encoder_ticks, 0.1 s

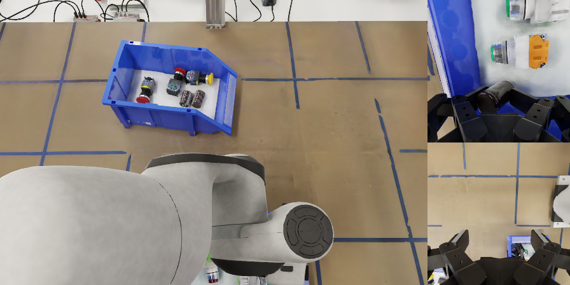R joints 0 -42 -1 -147 -1 103 45, 325 -375 385, -3 0 -100, -100 0 3, 85. L joints -49 28 -14 -127 28 156 52, 241 -132 53, 10 -2 -99, 8 100 -1, 34. Camera 155 -1 794, 40 0 -92, -1 -100 0
2050,1573,2040,380,2040,3225,2556,85,1487,2371,1890,604,2366,3819,2644,34

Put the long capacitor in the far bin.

2050,1573,2040,380,2040,3225,2556,85,1486,2371,1890,604,2366,3819,2644,0
